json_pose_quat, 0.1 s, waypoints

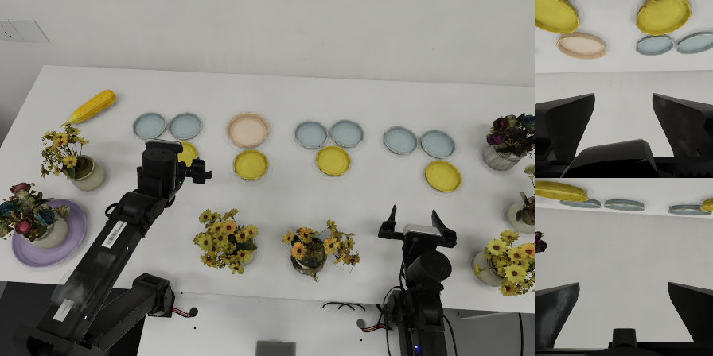R 239 -332 124, 98 -14 -12, 14 99 -7, 88. L 318 250 192, 81 -3 -58, 4 100 1, 59. Camera -87 22 889, 46 2 -89, 5 -100 0
{"right": {"position": [0.239, -0.332, 0.124], "rotation": [0.658, 0.027, 0.749, -0.072], "gripper": 0.088}, "left": {"position": [0.318, 0.250, 0.192], "rotation": [0.459, 0.020, 0.888, -0.007], "gripper": 0.059}}

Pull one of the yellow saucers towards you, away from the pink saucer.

{"left": {"position": [0.350, 0.198, 0.169], "rotation": [0.300, 0.021, 0.953, -0.022], "gripper": 0.030}}
